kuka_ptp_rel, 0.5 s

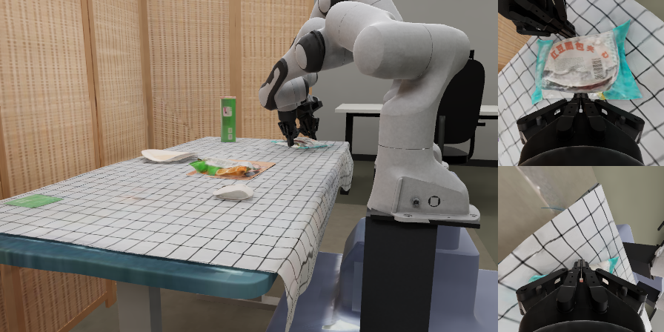R joints -36 36 -11 -108 2 116 34, 338 -626 21, -38 28 -88, -71 53 47, 1. L joints -50 71 -16 -51 2 137 32, 409 -497 23, -4 -35 -94, -74 64 -21, 1. Camera 43 1215 286, 30 -93 -20, -95 -30 0

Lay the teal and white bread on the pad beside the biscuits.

R: PTP_REL {A1 0.41, A2 -2.71, A3 -0.29, A4 -0.41, A5 -0.58, A6 -2.19, A7 -0.09}
R: GRIP(0.2)
L: PTP_REL {A1 1.27, A2 -5.59, A3 -0.11, A4 -6.68, A5 -0.27, A6 1.17, A7 -0.35}
L: GRIP(0.4)
